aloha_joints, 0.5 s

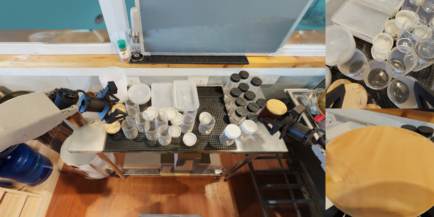R joints 22 -50 -6 103 -39 -7 29, 524 -381 136, 77 54 -32, 58 -82 1, 61. L joints 50 74 -74 -108 55 22 26, 541 241 169, 36 -63 -68, -87 -50 1, 88. Torso joints -117. Base. Head 0 55. Camera 158 60 721, 57 1 -82, 1 -100 0
[0.878, 1.294, -1.291, -1.889, 0.951, 0.381, 0.445, 0.97, 0.389, -0.867, -0.108, 1.806, -0.677, -0.124, 0.501, 0.68, -0.117, 0.000, 0.000, 0.000, 0.000, 0.966]

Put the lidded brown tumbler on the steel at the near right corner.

[0.847, 1.303, -1.233, -1.861, 0.941, 0.460, 0.433, 0.98, 0.391, -0.814, -0.123, 1.724, -0.677, -0.102, 0.419, 0.23, -0.117, 0.000, 0.000, 0.000, 0.000, 0.967]
